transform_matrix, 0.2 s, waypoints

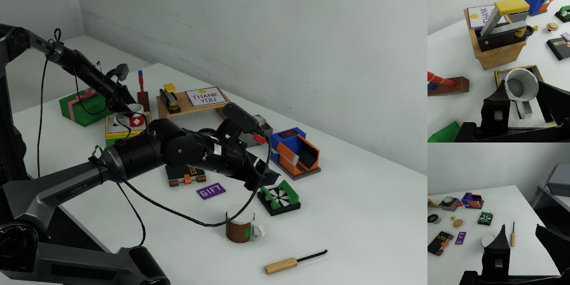R 244 -359 265, 80 -20 -56, -24 -97 1, 62. L 393 285 95, 48 -49 -72, -71 -71 1, 62. Camera -274 -748 738, 60 59 -54, 70 -71 -1
right matrix: 0.547 -0.236 0.804 0.244 -0.122 -0.972 -0.202 -0.359 0.829 0.013 -0.560 0.265; gripper: 0.062
left matrix: 0.519 -0.706 0.482 0.393 -0.506 -0.708 -0.492 0.285 0.689 0.011 -0.725 0.095; gripper: 0.062

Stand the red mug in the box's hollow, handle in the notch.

right matrix: 0.556 -0.225 0.800 0.245 -0.116 -0.974 -0.193 -0.359 0.823 0.015 -0.568 0.265; gripper: 0.063
left matrix: 0.508 -0.706 0.494 0.391 -0.501 -0.708 -0.497 0.286 0.701 0.005 -0.713 0.089; gripper: 0.021
